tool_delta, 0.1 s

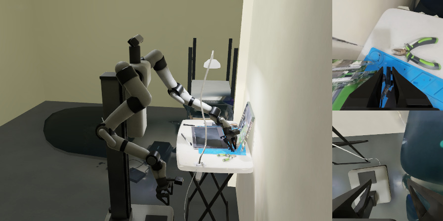R 16 966 1293, 34 94 -7, -20 0 -98, 89. L 420 846 1634, 28 84 -46, -93 12 -35, 21. Base. Camera 876, 0 34 94, 100 0 0

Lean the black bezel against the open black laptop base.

R500500500500500500500 L502501503500500500499
